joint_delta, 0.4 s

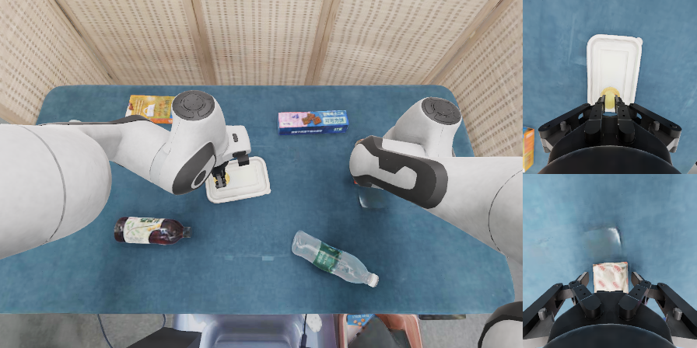R joints -4 33 0 -116 0 148 133, 597 -286 24, -1 0 -100, 2 100 0, 85. L joints 8 24 -18 -128 15 149 2, 534 140 54, 0 0 -100, -93 -36 0, 17. Camera 287 1 760, 35 3 -94, 12 -99 1

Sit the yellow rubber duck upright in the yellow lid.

R500517499504501513499497 L494514507502508513494488
